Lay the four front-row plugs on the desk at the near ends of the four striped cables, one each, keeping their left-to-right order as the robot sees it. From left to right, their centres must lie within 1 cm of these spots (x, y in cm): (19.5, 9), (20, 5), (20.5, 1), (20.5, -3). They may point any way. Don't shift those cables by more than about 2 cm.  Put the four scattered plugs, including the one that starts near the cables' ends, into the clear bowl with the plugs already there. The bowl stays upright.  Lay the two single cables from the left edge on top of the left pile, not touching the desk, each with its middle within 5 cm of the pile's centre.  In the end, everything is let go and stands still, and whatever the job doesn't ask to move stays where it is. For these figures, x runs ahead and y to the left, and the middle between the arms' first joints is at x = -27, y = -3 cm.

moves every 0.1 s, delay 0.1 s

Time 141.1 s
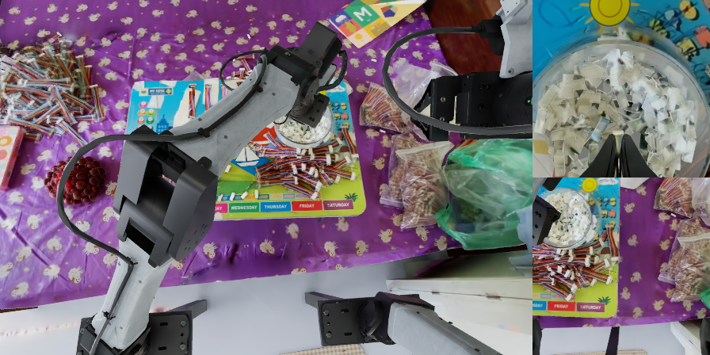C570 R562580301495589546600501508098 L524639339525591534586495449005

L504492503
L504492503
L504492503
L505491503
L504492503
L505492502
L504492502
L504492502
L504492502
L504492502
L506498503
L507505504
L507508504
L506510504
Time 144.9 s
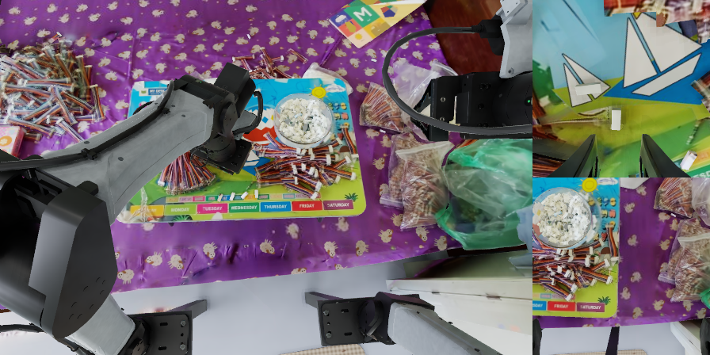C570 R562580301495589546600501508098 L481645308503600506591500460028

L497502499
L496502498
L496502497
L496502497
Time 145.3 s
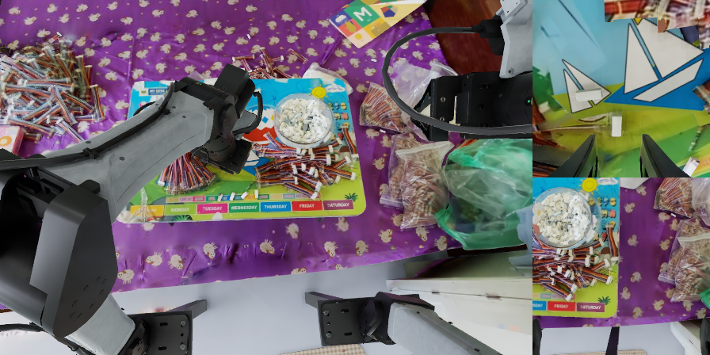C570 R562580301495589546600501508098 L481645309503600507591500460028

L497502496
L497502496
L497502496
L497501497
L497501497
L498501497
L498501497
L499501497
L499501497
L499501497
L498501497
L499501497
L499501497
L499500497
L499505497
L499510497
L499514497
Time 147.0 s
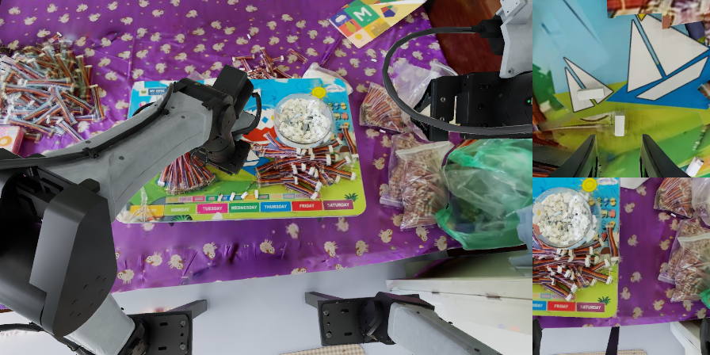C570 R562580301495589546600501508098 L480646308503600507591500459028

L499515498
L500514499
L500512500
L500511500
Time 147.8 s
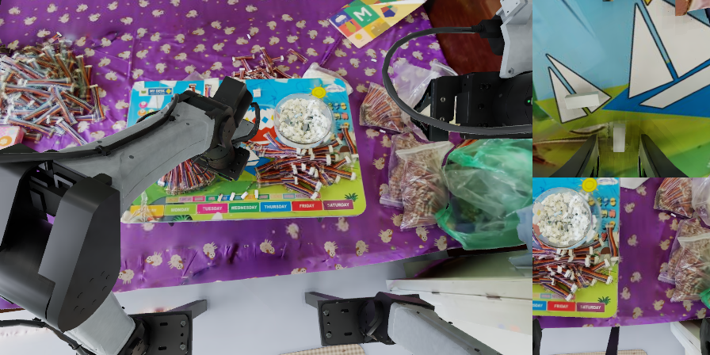C570 R562580301495589546600501508098 L480651307503600506591500459025

L499513497499500501494
L498513497498500501494
L498513496498500501494
L498513495498500501494
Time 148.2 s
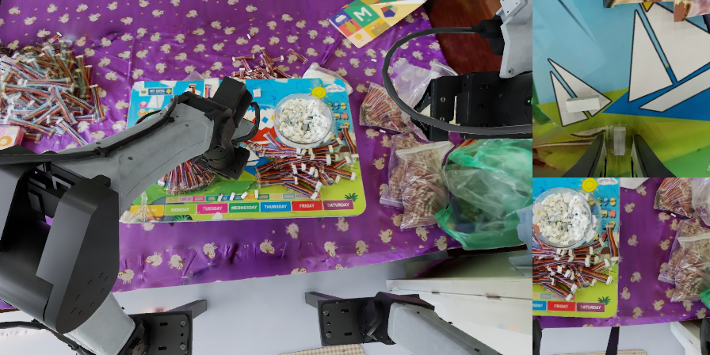C570 R562580301495589546600501508098 L480651308504600508591500459017

L498513495497500501494
L497513494497500501495
L497513494497500501495
L497513494497500502495
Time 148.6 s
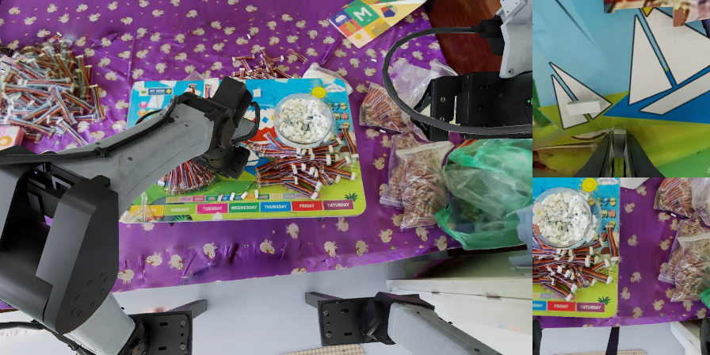C570 R562580301495589546600501508098 L480651308504600509591500459009

L497513493496500502495
L497513493496500502495
L497513493496500502495
L497513493496500502495
L497504493496500502507
L497495493496500502500
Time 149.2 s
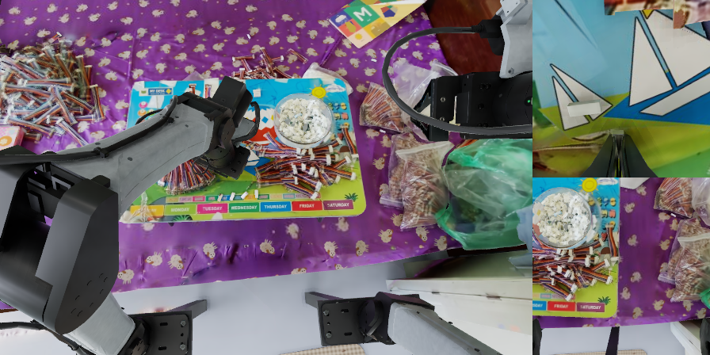C570 R562580301495589546600501508098 L480651309504600509591500459005

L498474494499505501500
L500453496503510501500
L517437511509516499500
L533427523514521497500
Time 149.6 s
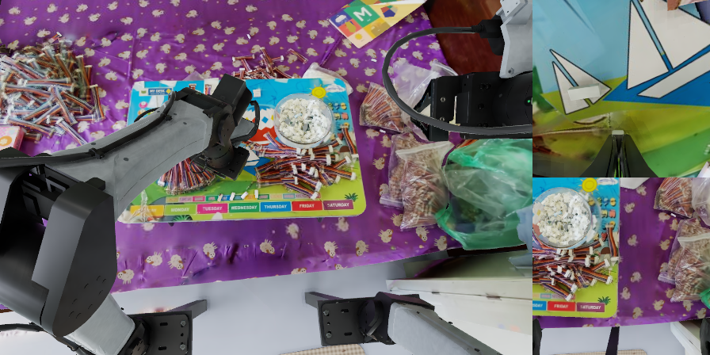C570 R562580301495589546600501508098 L480647307503600507589500455006

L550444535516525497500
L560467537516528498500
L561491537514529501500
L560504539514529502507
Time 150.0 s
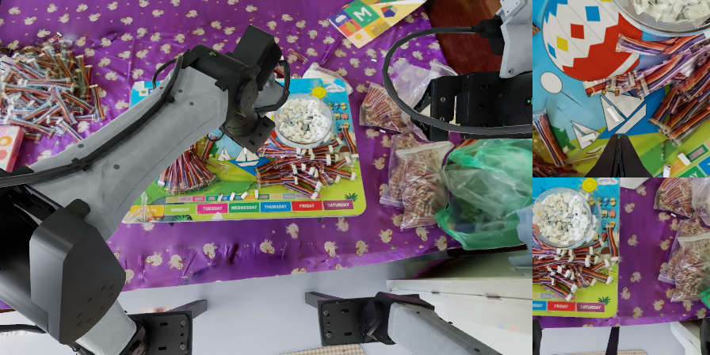C570 R562580301495589546600501508098 L496630319512597523576506436002

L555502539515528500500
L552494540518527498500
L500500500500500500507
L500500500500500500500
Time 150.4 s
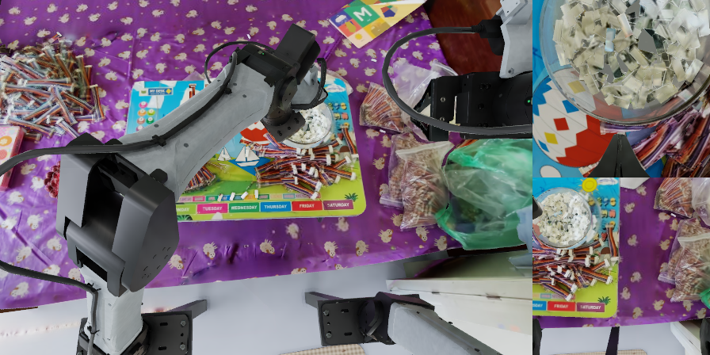C570 R562580301495589546600501508098 L511635329517594529558514419000

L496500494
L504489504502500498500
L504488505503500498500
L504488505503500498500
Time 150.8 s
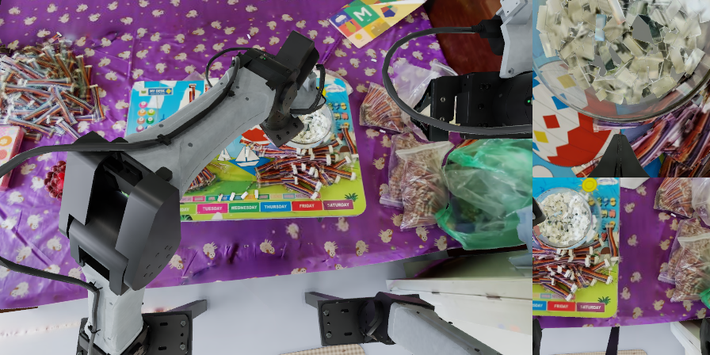C570 R562580301495589546600501508098 L509637327515596525558513419000

L504489505503500498500
L504489504503500498500
L500485502502497498514
L495480499501494498506
L478480490497480497507
L462480482494466496500
L453484478491453495514
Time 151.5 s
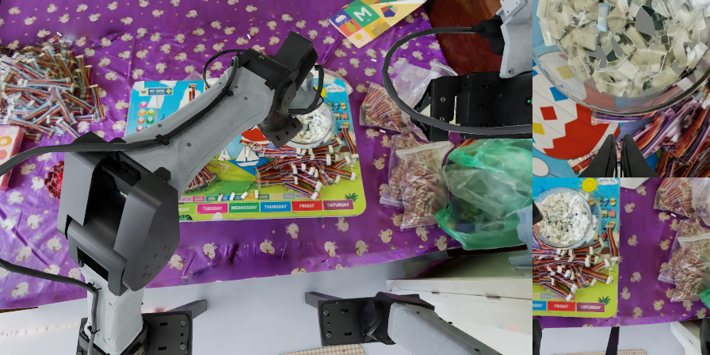C570 R562580301495589546600501508098 L506638325512596523564510424009

L453489478489444495510
L466500484489443495510
L476511486488445496505
L487512490491458497500
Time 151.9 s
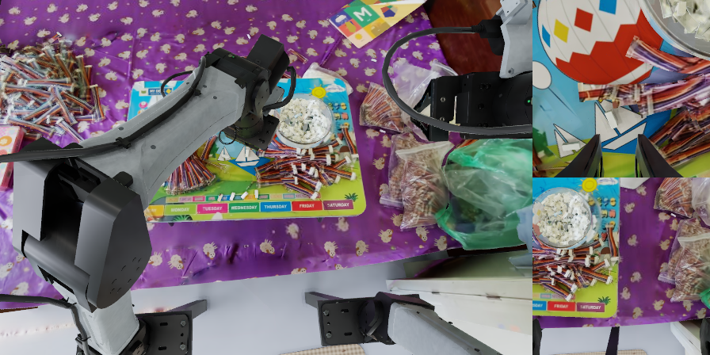C570 R562580301495589546600501508098 L493638320505599516593502463024

L493514494493469498500
L496513495495481499500
L497509495496488500500
L497504496498493500500
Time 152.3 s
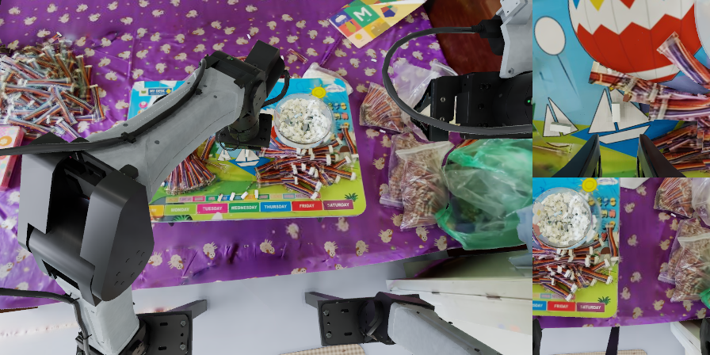C570 R562580301495589546600501508098 L492641318502599512600499491025

L498501498499495500500
L498501498499497500500
L499501499
L498501499
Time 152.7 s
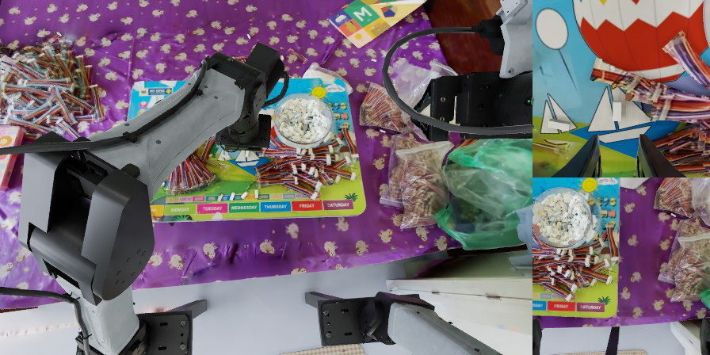C570 R562580301495589546600501508098 L491641318502599512600499494025

L498501499
L498501499
L498501499
L499501499
L499501498
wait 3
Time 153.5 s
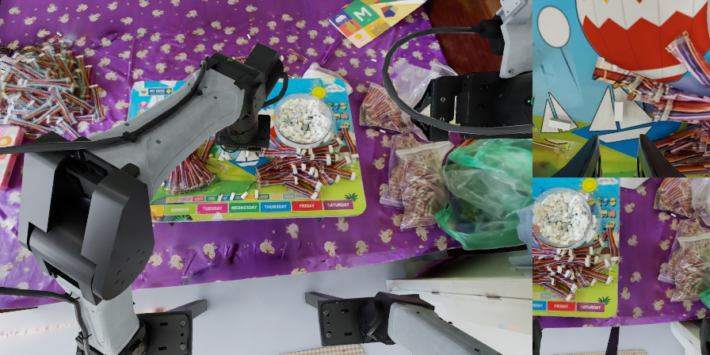C570 R562580301495589546600501508098 L491641318502599511600499495025

hold
L499504499
L499509498
L500513499
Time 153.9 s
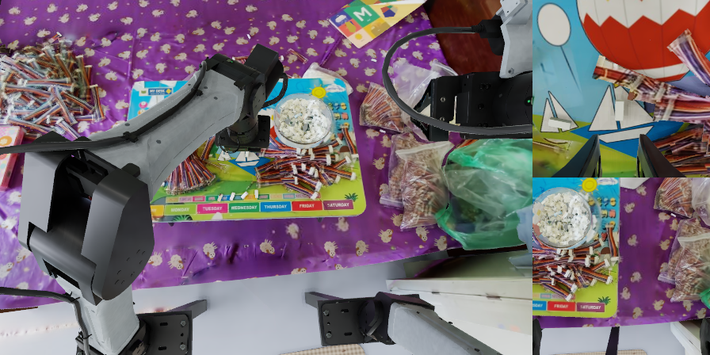C570 R562580301495589546600501508098 L491642317502599511600499496025

L501514501
L502513503
L502513503
L502514502
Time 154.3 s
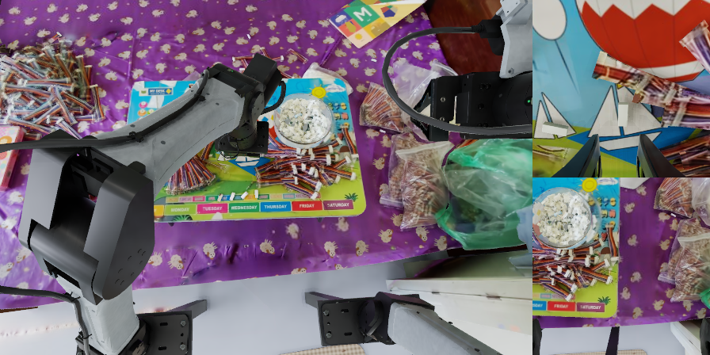C570 R562580301495589546600501508098 L490646316501599510600499496025

L502513502
L502512502
L502511501
L502510501
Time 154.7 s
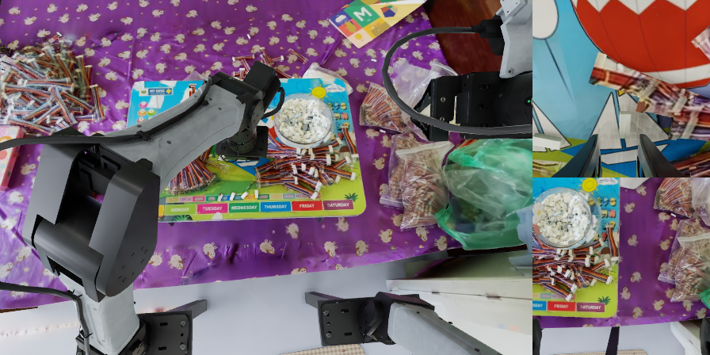C570 R562580301495589546600501508098 L490650316501599510600499496025

L502510501
L502509501
L502510500
L502510500
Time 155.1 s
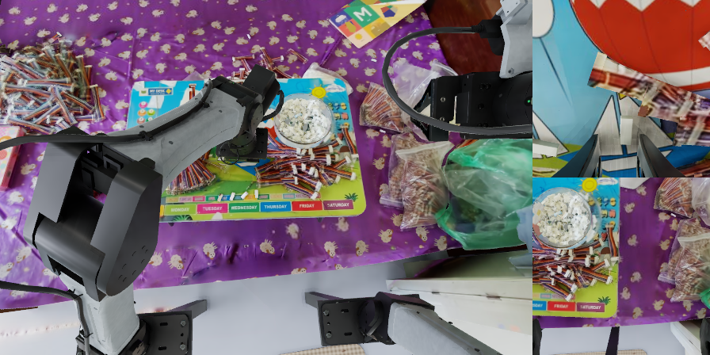C570 R562580301495589546600501508098 L490651316502599510600499496025

L502510500
L502510500
L502510500
L502510500
L502510500
L502510500
L502510500
L502510500
L502510500
L502510500
L502510500
L502510500
L503505503
L504500507
L504500507500500500495
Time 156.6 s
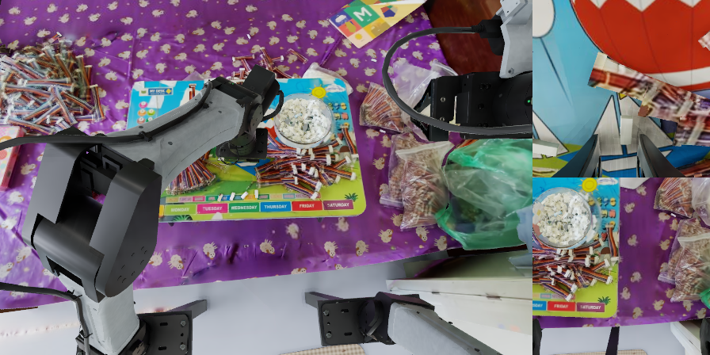C570 R562580301495589546600501508098 L490651316502599511600499496025

L504501507500500499495
L503501504500500499494
L503501504500501499494
L503501504500501499494
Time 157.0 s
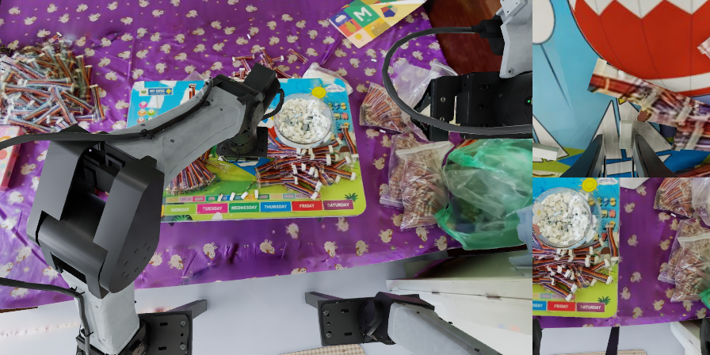C570 R562580301495589546600501508098 L490651316501599510600499497018

L504501504501501499494
L505500504501501499495
L505501504501501499495
L505501504501501499495
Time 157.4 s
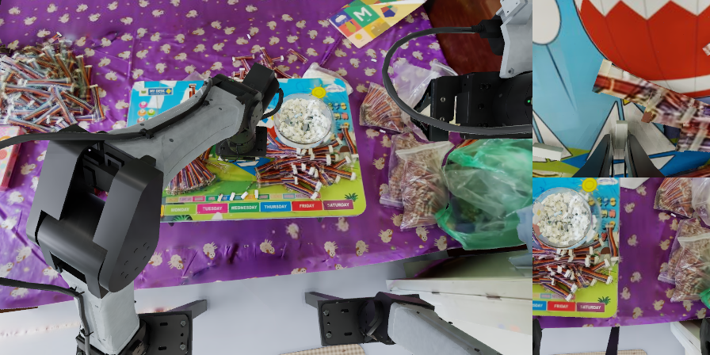C570 R562580301495589546600501508098 L490651317501599510600500497009

L505501503500501499495
L505501503500501499495
L505501503500501499495
L506501503500501499495
